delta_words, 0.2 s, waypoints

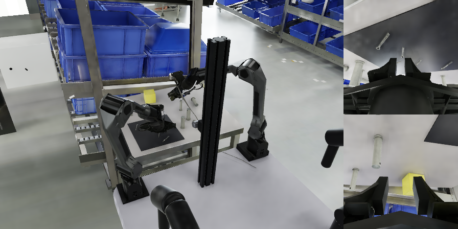R 23 771 1295, -39 79 47, -81 -5 -59, 35. L -61 841 1100, 4 79 61, -100 4 1, 15. Camera 870, 0 56 83, 100 0 0

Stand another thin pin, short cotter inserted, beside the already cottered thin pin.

R right 39 down 15 away 3 cw 4 tipright 3 open 1 L left 5 up 8 away 4 tipaway 2 cw 1 tipleft 2 open 1
